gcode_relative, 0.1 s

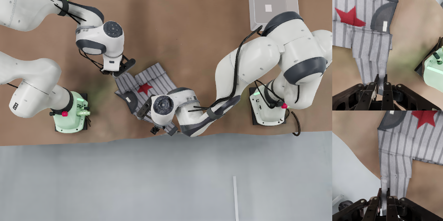R -140 44 138, -6 6 -100, 79 -61 -9, 12. L 136 276 140, -12 23 -97, -65 71 25, 12. Camera -287 13 1303, 18 0 -98, -4 -100 -1

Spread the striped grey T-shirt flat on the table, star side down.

T1 G91 G1 X0.8 Y-11.2 Z14.7 A0.4 B0.6 C-0.1 S0.2
T2 G91 G1 X-3.7 Y-6.2 Z13.7 A-0.6 B-0.3 C0.9 S0.0
